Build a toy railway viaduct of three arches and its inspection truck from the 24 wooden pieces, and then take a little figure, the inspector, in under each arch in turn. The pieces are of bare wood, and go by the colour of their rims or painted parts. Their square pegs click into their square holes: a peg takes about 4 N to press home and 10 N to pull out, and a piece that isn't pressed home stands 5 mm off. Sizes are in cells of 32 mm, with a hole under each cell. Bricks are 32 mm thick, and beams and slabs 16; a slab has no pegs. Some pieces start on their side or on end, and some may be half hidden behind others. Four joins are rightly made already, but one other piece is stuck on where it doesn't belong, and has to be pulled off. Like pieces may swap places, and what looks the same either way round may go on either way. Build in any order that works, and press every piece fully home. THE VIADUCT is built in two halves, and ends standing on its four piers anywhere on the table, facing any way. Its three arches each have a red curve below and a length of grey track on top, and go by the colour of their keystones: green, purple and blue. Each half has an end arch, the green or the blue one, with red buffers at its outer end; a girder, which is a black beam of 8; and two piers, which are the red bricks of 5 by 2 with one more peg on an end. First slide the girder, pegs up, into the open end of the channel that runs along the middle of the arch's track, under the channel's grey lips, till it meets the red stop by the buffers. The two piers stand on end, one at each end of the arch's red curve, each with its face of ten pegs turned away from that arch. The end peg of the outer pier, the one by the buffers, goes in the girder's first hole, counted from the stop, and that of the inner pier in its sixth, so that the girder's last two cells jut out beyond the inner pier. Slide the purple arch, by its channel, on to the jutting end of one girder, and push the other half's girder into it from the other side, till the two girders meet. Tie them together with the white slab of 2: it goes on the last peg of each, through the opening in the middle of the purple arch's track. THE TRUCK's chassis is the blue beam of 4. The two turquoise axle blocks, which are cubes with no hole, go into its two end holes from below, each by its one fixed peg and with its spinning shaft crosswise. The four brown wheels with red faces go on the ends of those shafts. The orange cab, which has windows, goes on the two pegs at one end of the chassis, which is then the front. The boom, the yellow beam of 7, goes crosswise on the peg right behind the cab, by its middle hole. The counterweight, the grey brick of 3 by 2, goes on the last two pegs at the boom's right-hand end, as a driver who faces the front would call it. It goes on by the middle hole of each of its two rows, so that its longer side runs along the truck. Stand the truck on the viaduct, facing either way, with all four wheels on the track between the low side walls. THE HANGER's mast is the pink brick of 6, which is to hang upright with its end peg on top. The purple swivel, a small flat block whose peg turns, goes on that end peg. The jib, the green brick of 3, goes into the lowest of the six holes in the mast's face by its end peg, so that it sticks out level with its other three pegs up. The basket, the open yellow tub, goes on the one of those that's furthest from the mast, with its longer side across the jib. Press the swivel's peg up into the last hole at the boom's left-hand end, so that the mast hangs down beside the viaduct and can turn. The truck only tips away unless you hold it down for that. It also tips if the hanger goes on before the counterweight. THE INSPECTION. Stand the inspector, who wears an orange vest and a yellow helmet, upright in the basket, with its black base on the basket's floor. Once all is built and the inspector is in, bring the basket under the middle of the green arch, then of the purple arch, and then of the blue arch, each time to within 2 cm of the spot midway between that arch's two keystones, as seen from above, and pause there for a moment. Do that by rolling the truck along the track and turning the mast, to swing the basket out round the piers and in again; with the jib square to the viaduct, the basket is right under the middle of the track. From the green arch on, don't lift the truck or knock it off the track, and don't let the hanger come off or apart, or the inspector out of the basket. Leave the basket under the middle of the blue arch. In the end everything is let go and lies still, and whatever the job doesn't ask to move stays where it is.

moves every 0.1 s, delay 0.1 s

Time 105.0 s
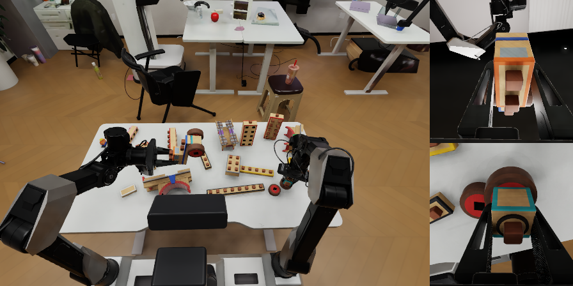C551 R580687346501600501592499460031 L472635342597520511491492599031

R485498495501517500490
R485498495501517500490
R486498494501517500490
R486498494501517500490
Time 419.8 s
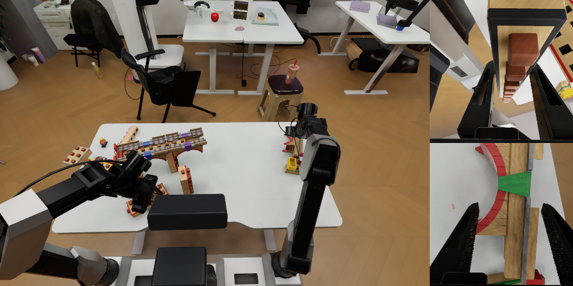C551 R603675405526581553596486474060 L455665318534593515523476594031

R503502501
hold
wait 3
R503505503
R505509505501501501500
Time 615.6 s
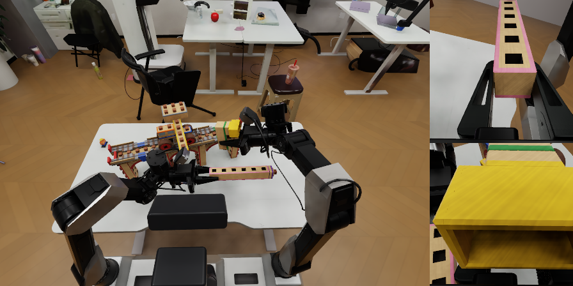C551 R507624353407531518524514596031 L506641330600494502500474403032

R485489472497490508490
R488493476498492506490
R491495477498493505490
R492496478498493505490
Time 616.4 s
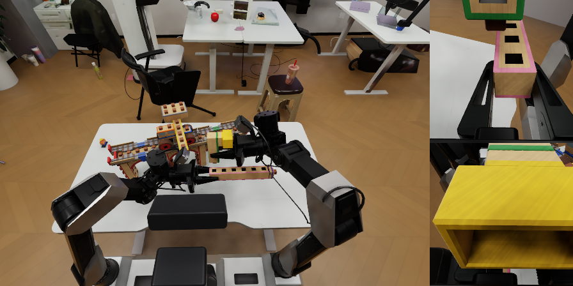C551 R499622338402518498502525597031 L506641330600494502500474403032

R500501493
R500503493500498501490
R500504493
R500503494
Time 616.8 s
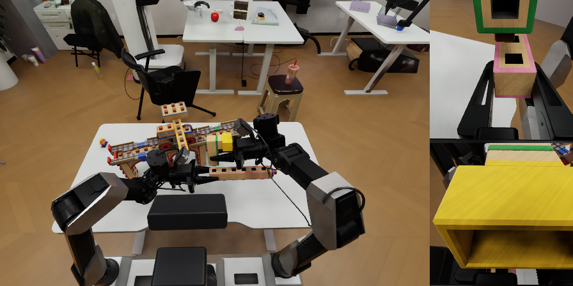C551 R499623336402518496501526596031 L506641330600494502500474403032

R500501494
R500497495
R500496497
R500496497
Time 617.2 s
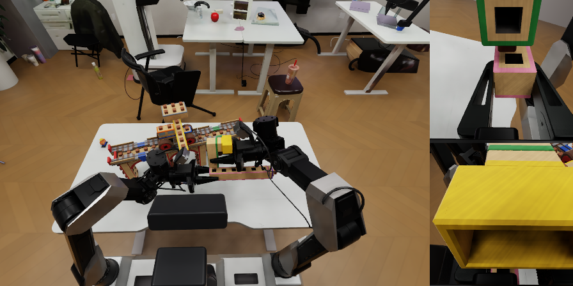C551 R499624335402517496500526597031 L506641330600494502500474403032

R500497497
R500497497
R500497498
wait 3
R500501499
R500502499
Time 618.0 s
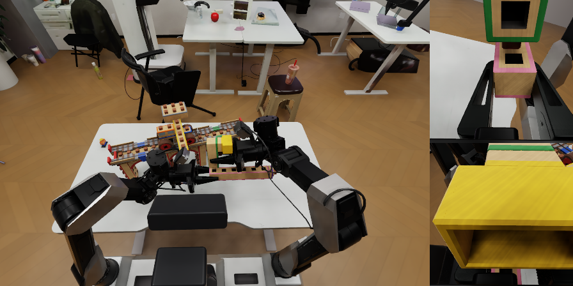C551 R499624335402517496500525597031 L506641330600494502500474403032

R500504498
R500505497500501501490
R500505497
R500505497
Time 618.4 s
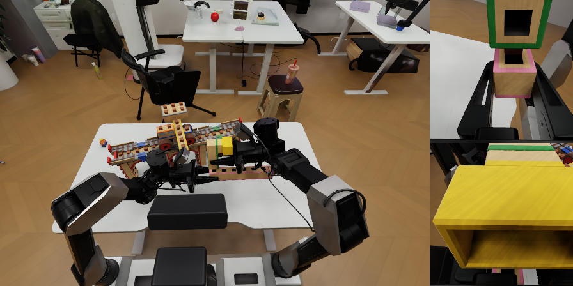C551 R499625334401516496500525597031 L506641330600494502500474403032

R500503499
hold
hold
hold
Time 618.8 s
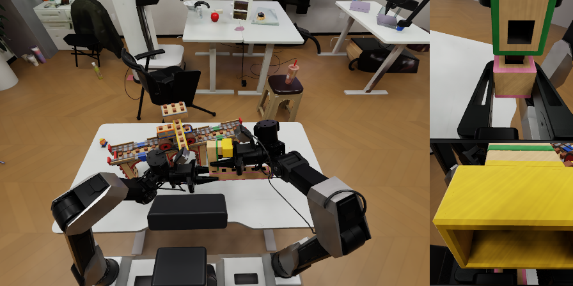C551 R499626333401516496500525597031 L506641330600494502500474403032

R500502500502501499490
R500504499502501498490
R500504498
R501504499
R501504499
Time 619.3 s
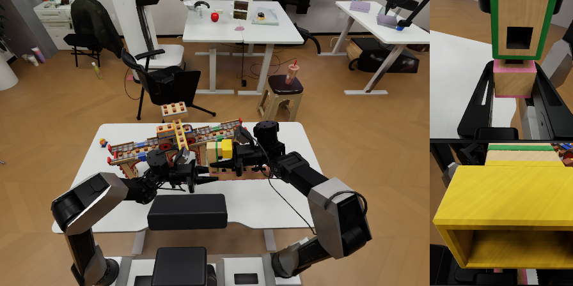C551 R499627333402517497501524597031 L506641330600494502500474403032

R501502500
hold
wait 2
R501506499499501499490 L499492501502499498490
R501512498497501498490 L498486502504499496490
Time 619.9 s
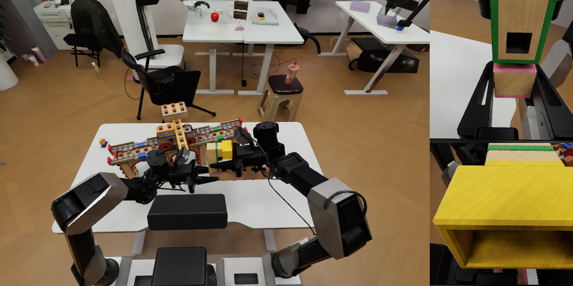C551 R499627333402517497501524597031 L506641330600494501500474403032

R501516498495501497490 L498480503506498495490
R501521498493501496490 L497475504508498493490
R501524497491501495490 L496469505509497491490
R502528497490502495490 L495463506511496490490
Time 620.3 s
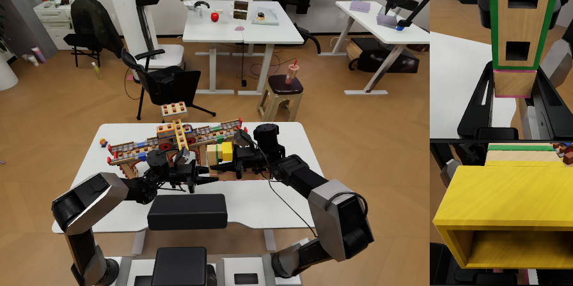C551 R499629332402518498502524597031 L506641330600494501499475403031

R502526497490501495490 L495464506510496491490
R501525498491501495490 L495464506509496491490
R501525498490501495490 L495463507509496490490
R501526498490501495490 L495463507509496490490
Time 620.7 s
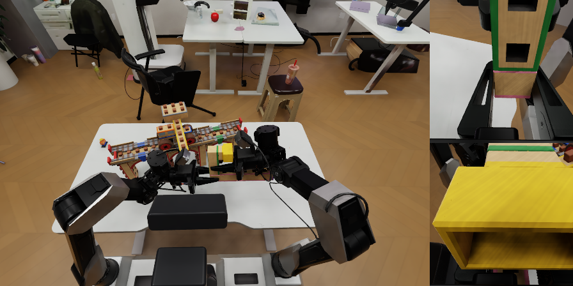C551 R500629332402518498503523597031 L506642329600494500499476403031

R501520499492500496490 L495471506507497493490
R500515500494500497490 L496477505505497494490
R500512501495500498490 L497483504503498496490
R499510501496500498490 L497487503502498497490
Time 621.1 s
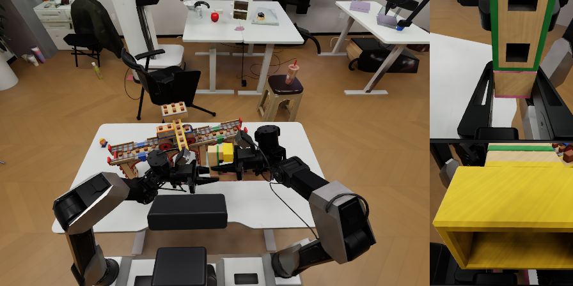C551 R500629332402517499503523597031 L506641329600494500498476403031

R499510501496500498490 L497488503502498498490
R500509501497500498490 L498492502
R500508501497500499490 L498495502501499499490
R500506502498500499490 L498498501500499500490
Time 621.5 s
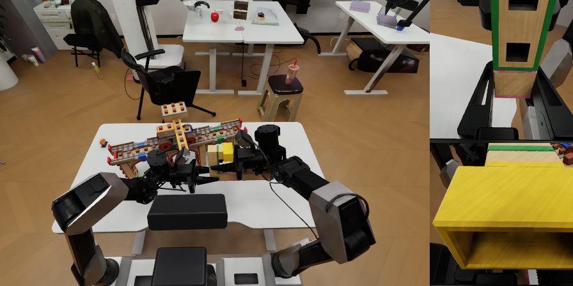C551 R500628332401517498502522597031 L506641329600494500499476403031

R499505502499500499490 L499501501499500501490
R499503501500500500490 L499504500498500502490
R500504501 L499504500
R500504501 L500504500
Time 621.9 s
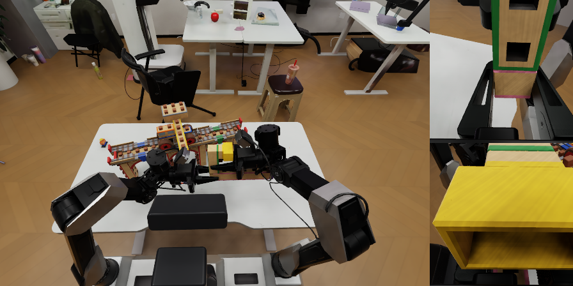C551 R499628332401516498502521598031 L506640330600494501499476403031

R500504501 L500504500
R500504501 L500504500
R500504501 L500504500
R500504501 L500504500
R500504501 L500504500
R500504501 L500504500
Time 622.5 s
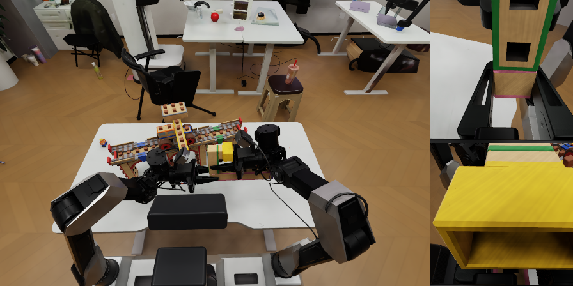C551 R499628332401516498502522598031 L506641330600495501499475403031

R500503501 L500503500
R500502501 L500502500
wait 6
R500498500 L500504499499500501490
R500496500502500500490 L500506498498501502490
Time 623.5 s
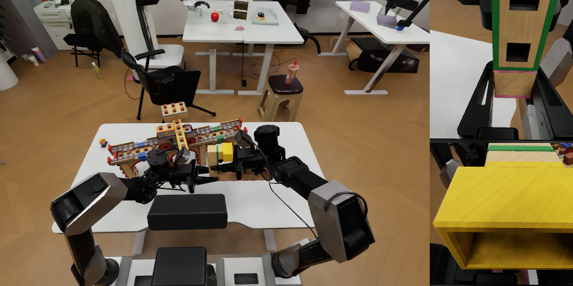C551 R499629332401517498502523597031 L506641330600495501499475403031

R500494500503500501490 L500507498498501502490
R500491500504500502490 L501509498498501503490
R500489500505500502490 L501512497497501504490
R500488500506500503490 L501513496497502504490
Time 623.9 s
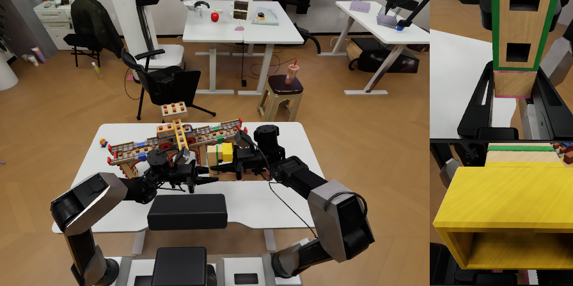C551 R499629332401517498502522597031 L506642330600496501500475403031

R500490500505500502490 L501513497497502503490
R500490500505500502490 L501512496496502503490
R500490499505500502490 L501510496497502503490
R500490500505500502490 L501510496497502503490
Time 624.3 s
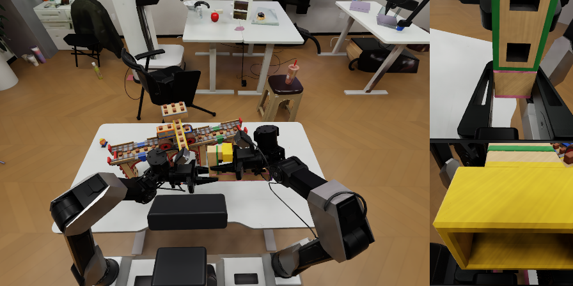C551 R499629332401517498502522597031 L506642330600496501500475403031

R500490500504500502490 L501511496497502503490
R500490499504500502490 L502511496496501503490
R500491500504500502490 L501509497497501503490
R500493500503500501490 L501510498497501503490
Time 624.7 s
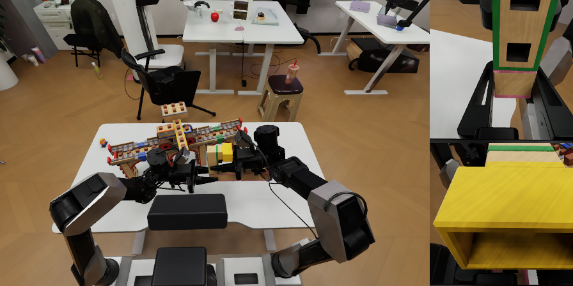C551 R499629332401516498501521598031 L505641330600496500499475403031

R501494500 L501510498497501503490
R501494500 L501510499497501502490
R501495500 L501510499497501502490
R501495500 L501510499498500502490
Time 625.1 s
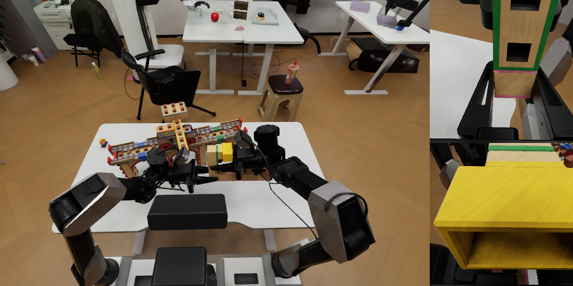C551 R499628332401516498501521598031 L506641329600496500499475403031

R500495500 L501509499498500502490
R500495500 L501509499498500502490
R500496500 L501509499498501503490
R500496500 L501510499498501503490
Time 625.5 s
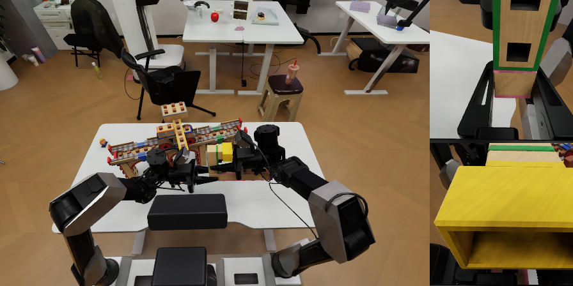C551 R499628332401516498501521598031 L506641330600495500499475403031

R500497500 L501510499497500503490
L501511499497500503490
L500512498497500503490
R500501500 L500508499498500502490
R500503501499501500490 L500505500499500501490
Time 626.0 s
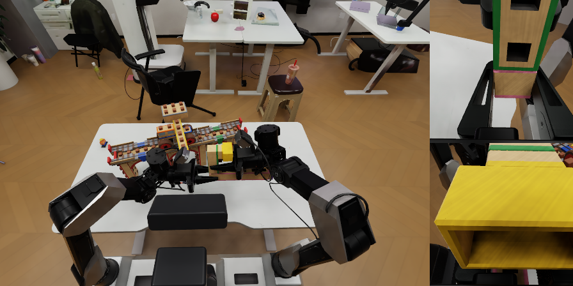C551 R499628332401516498501520598031 L506640330600495500499476403031

R500505500498501499490 L500504501499500500490
R501506500 L500504501
R500508500496501498490 L500502502500499500490
R500511500495501498490 L500500502501499499490
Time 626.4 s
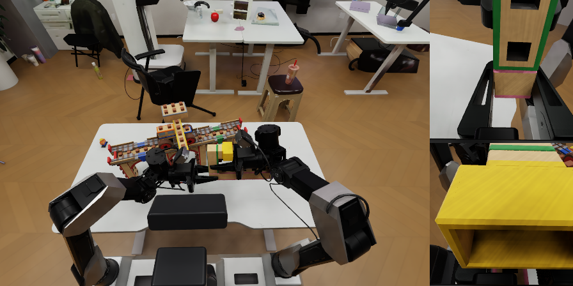C551 R499627332401515499502519598031 L506640330600494500499476403031

R500512500495501498490 L500498502
R500512500495500497490 L500499502
R500512500495500497490 L500499502
R500512501495501498490 L499499502
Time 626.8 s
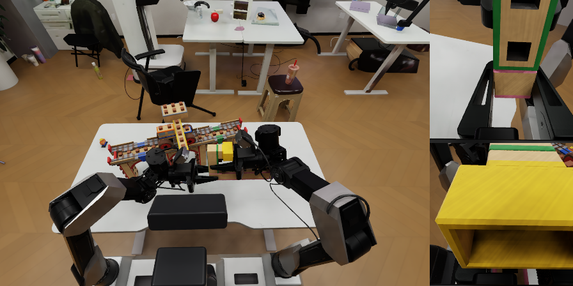C551 R499627332401515499502519598031 L506640329600494500499476403031

R500512501495501498490 L499499502
R500512500495500498490 L499499502
R500511500495500498490 L499498502
R500509500496500498490 L500498502
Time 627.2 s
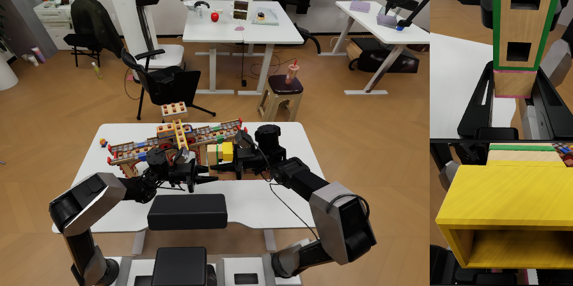C551 R499628332401516499502520598031 L506640329600495500499476403031

R500507500497500498490 L500496502
R500505500 L500495502502499498490
R500504500 L499494501502499498490
R500504500 L499494501
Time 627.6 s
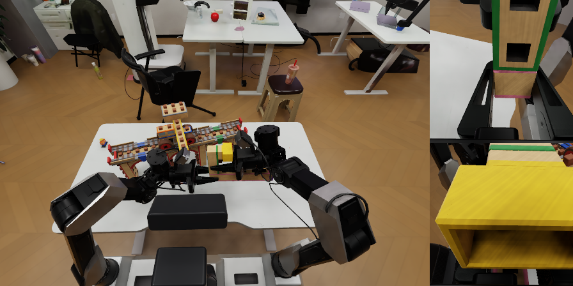C551 R499629332401517499502521598031 L506641329600495500499475403031

R500503500 L499494501
R500503500 L500494501
R500502500 L500496501
L500497501
L500498501
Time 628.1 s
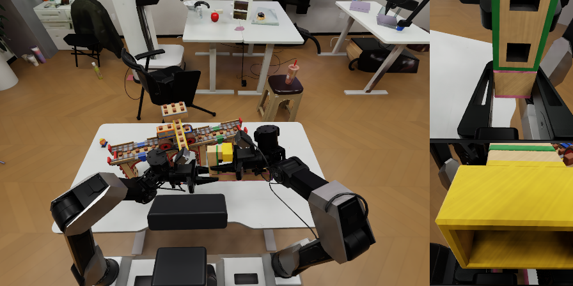C551 R499629332401517499502521598031 L506641329600495500499475403031

R500501499499500500520 L499498501
R500501499499500500520 L499498501
R500500499499500500516 L500498500
L501498496
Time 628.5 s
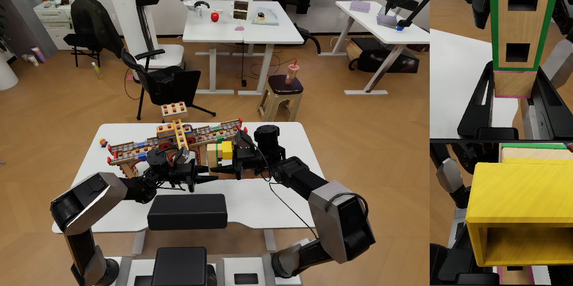C551 R499629332402518500503521598049 L505641331600495503501474403031

L501498496
L500498497
L500498498
L500498499
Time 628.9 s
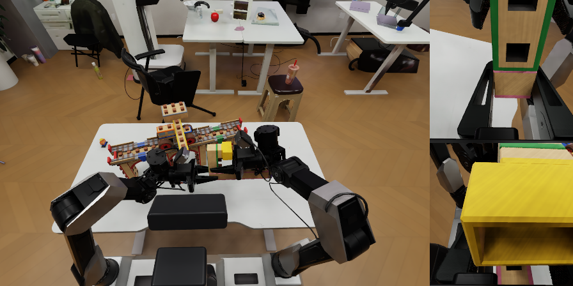C551 R499629332402518499503521598050 L505641331600495502501474403031

hold
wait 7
R508499499
R515498499
R525495499
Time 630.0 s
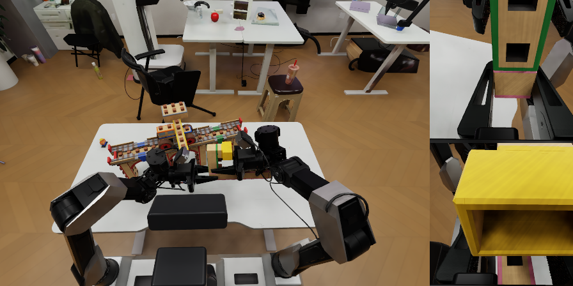C551 R501630332402518498502523597050 L505641330600495502500475403031

R531492497501502500500
R528491486499508498500 L499503500498500501490
R521492475497513497500 L498506499495499502490
R514493471498510497500 L498508499494499502490
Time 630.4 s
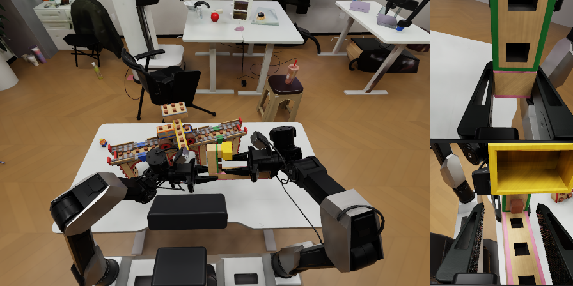C551 R511627329402520505510525596050 L505641330600495501500474403031

R508496472497511498500 L496511500491498502490
R504500473493514499500 L495512501488497503490
R498494473494513504500 L497507504487496502490
R493489479494512507500 L499500506486495500490
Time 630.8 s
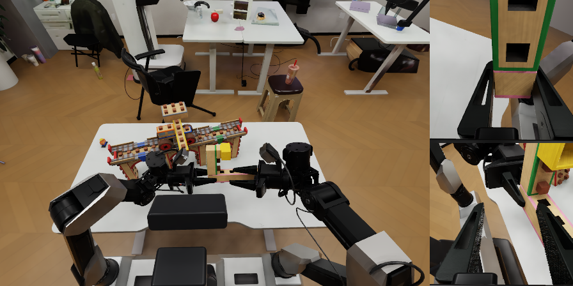C551 R515626319405523522529533590050 L504644330600497504503461408031

R493490487494511509500 L501490510487494498490
R494490491494510510500 L503482512489494497490
R498493496495511511500 L504473514490494495490
R501495499495511511500 L505469514490494493490
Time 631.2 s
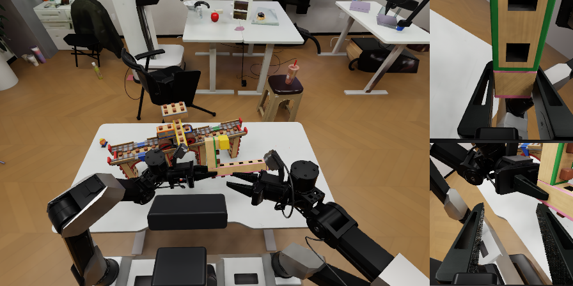C551 R513622316409515538540548578050 L505639334599495513508445417031

R504498502495511511500 L505469513490495493490
R505498504496511511500 L505471512490496493490
R507499504495512511500 L505475511490496493490
R508499504495511512500 L505478510490497493490
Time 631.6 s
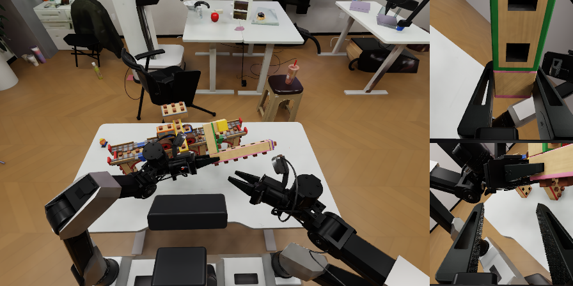C551 R515620318415505553545561566050 L506627339597487521507433426031

R508498503496510513500 L506484509489498493490
R508498504495510513500 L506489510488499493490
R507497504495508514500 L506492508488500493490
R506496504496507515500 L506492507489500493490
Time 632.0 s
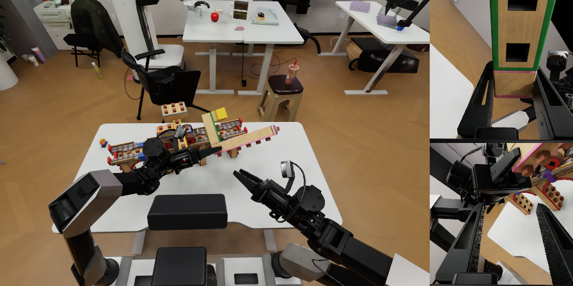C551 R519619320425495566541574553050 L508620343595480526500421439031

R505497505495507515500 L505492504489500493490
R503496505494506515500 L504492502489501493490
R502495506495505515500 L502492495489502495490
R500497505496504513500 L500493490490502497490
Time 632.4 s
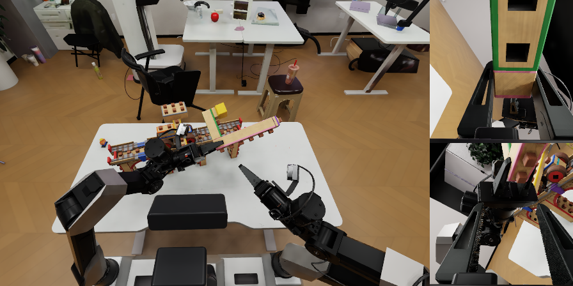C551 R521616323435484574527586542050 L509617344593475528491413452031

R499499504497503509500 L499494489492501498490
R497500504498501505500 L498496491495501499490
R497499505498501503500 L499501493495501500490
R497499506499501503500 L499502494495500501490
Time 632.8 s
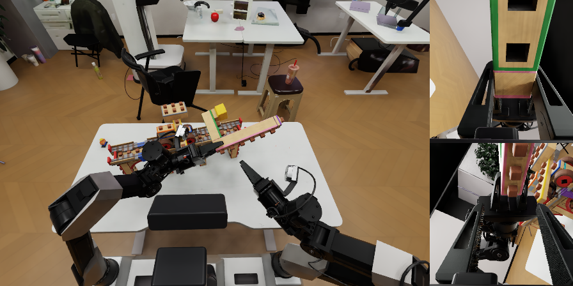C551 R521615325440480577518591537050 L509614340592474528487409460031

R497498506499501503500 L499501493496500501490
R497498506499501503500 L498499493497501500490
R498498506499501503500 L498500494496501500490
R499498504 L499502497
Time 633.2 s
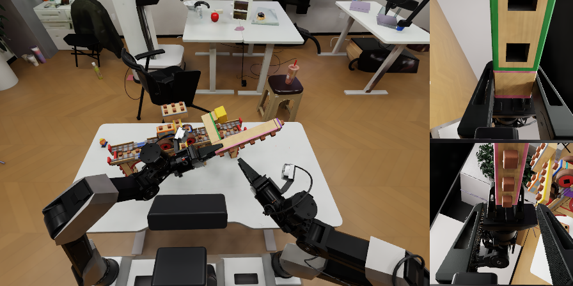C551 R520615326441480578515592535050 L509613337593475528486408465031

R500499502 L500502499
hold
L500502501
hold
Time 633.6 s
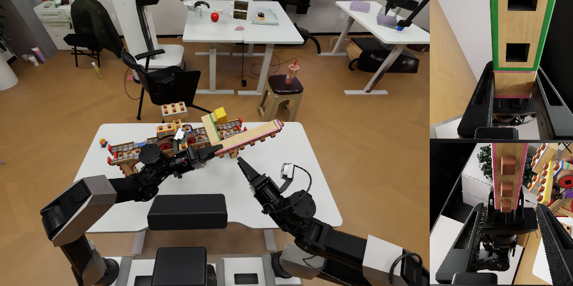C551 R519615327441479578514593535050 L509613336593476529486407466031

hold
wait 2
R497498506
R493496511500501500500
R490495516
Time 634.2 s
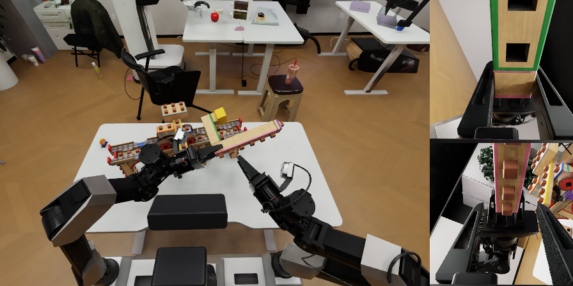C551 R519614328442479579514593535050 L509614336593476529486407467031

R489495517499501500500
R491496514
R492497511
R493497509
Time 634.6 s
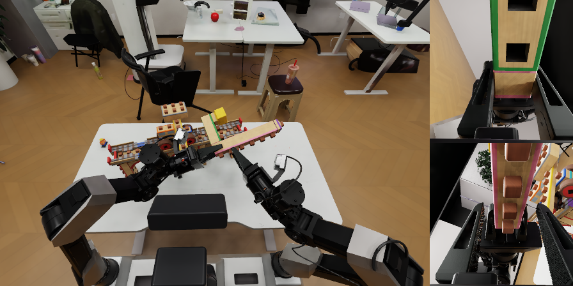C551 R515613334443480580514593534050 L509614336593476529486407467031

R494497509
R495498507
R496498506
R496498505
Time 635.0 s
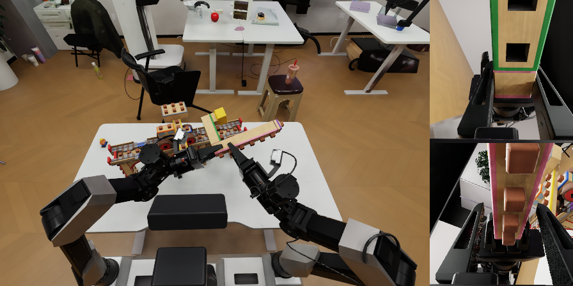C551 R513612337443480580515593534050 L509614336593476529486407467031

R496498505
R496498505
R497499503500500500460
R499499501500500500460
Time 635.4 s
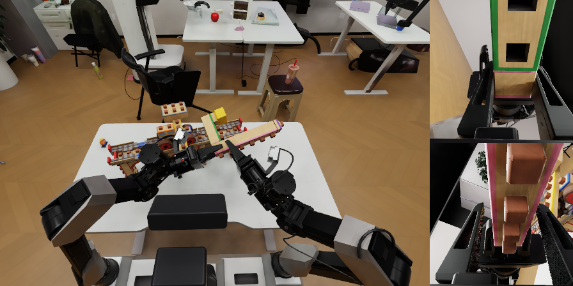C551 R512611339443480580515593534043 L509614336593476529486407467031

R500499500500499500465
R500499499500499500470
R500499500500500500470
R500500500500500500470
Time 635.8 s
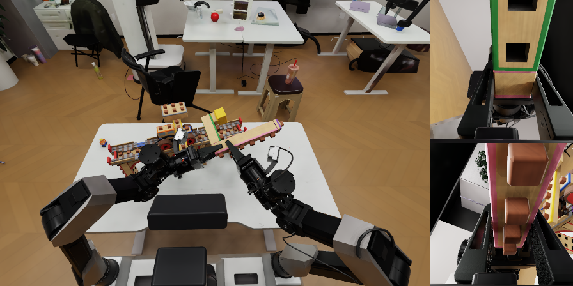C551 R511611339443480580514593534031 L509614337593476529486407467031

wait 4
L500500500500500500522
L500501500500500500522
L500501500500500500517
R500497499 L502505501
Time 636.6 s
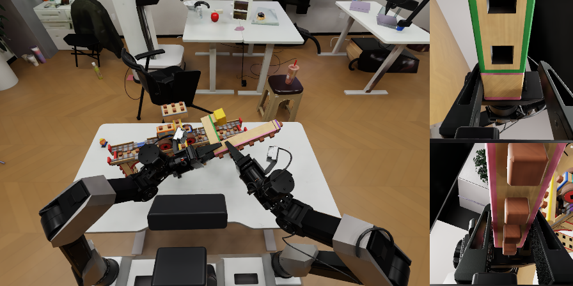C551 R511612339443481580515593533031 L508612336592475529485407466051

R500497499 L502505501
R500497499 L501504501
R501498500 L501502500
L493504498
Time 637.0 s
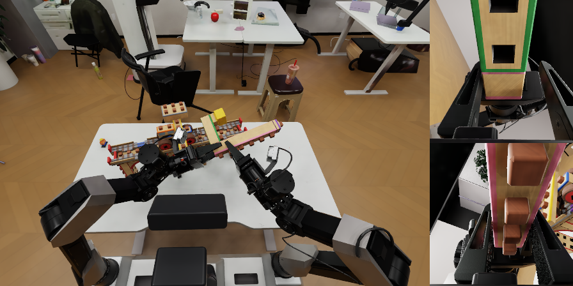C551 R511612339443481580515593533031 L508612336592475529485407466051

L485505496
L473508496500499501487
L464506497501498501487
L462508505500497505493
